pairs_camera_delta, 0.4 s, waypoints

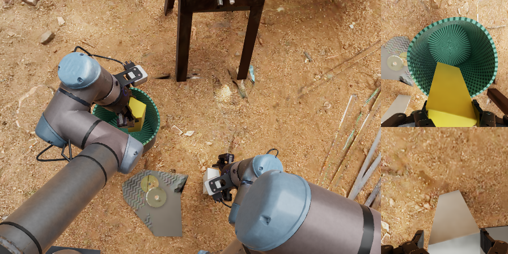R 77 171 1162, -39 22 90, -9 96 -27, 80. L -162 -50 1012, 22 21 95, -14 -96 24, 60. Camera 1307, 8 -27 -96

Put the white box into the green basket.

R: position x=+1 y=-3 z=-10 rotation rx=-0.2 ry=+0.5 rz=-0.3 grip=-49 | L: position x=-8 y=+11 z=+38 rotation rx=-0.6 ry=-2.4 rz=+0.3 grip=-40
